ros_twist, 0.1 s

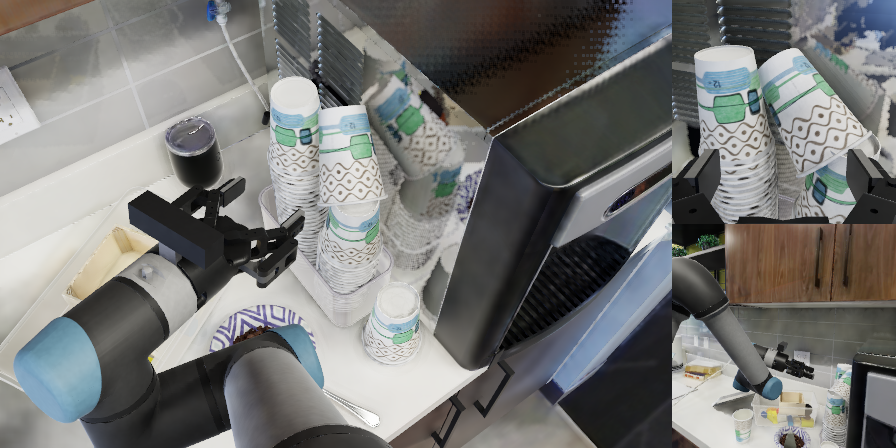R 535 -178 317, 36 -89 -26, -93 -38 0, 74. Camera 145 -5 895, 46 -32 -83, -57 -82 0

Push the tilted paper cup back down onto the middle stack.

twist: {linear: {x: 0.018, y: -0.025, z: -0.042}, angular: {x: -0.16, y: 0.70, z: 0.02}}
gripper: {position: 0.035}
